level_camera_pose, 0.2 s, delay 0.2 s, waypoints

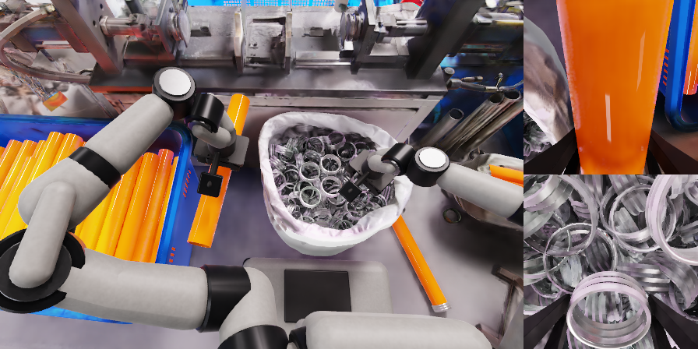R 259 732 291, -1 100 0, -68 -1 74, 61. L -110 577 282, -15 99 3, -97 -15 20, 45. Camera 1131, -3 92 40, 100 3 0
R565683323499600500432499574061 L472644320485599503403485520045

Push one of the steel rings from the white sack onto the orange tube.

R565683322500600500433500574020 L472644320484599503403484520000
